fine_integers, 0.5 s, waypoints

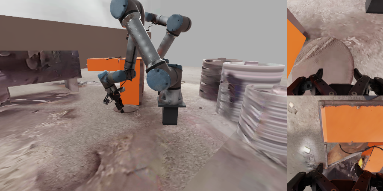R 371 -384 562, 47 1 -88, 0 100 1, 88. L 337 184 21, -37 -15 -92, -18 98 -9, 88. Camera 128 1172 453, 5 -95 -30, -100 -5 0
37134,-38374,56158,37,26476,112,8758,33652,18391,2107,2244,-27389,1759,8760

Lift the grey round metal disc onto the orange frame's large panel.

37134,-38374,56159,37,26476,112,8760,33697,18102,2394,2074,-27056,2234,8760
